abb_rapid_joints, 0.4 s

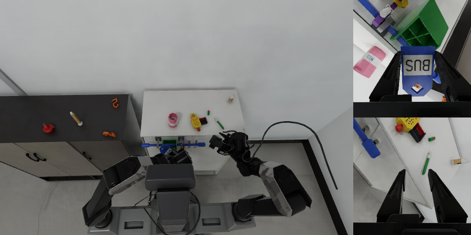R joints 16 83 -25 -26 1 -51, 313 -237 103, 78 26 -57, 62 -49 61, 36. L joints -65 122 -70 14 36 74, 265 0 19, 64 -5 -77, -57 64 -52, 47. Camera -81 -7 958, 52 -3 -86, -4 -100 1
T_ROB_R: MoveAbsJ [16.2,82.6,-24.6,-26.0,0.7,-51.1], vmax, fine, tool0;
T_ROB_R: g_MoveTo 36.0;
T_ROB_L: MoveAbsJ [-65.0,121.8,-70.4,13.8,36.1,74.1], vmax, fine, tool0;
T_ROB_L: g_MoveTo 47.3;

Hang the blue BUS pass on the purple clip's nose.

T_ROB_R: g_MoveTo 36.7;
T_ROB_L: MoveAbsJ [-70.4,130.2,-70.8,5.1,38.9,87.5], vmax, fine, tool0;
T_ROB_L: g_MoveTo 2.5;
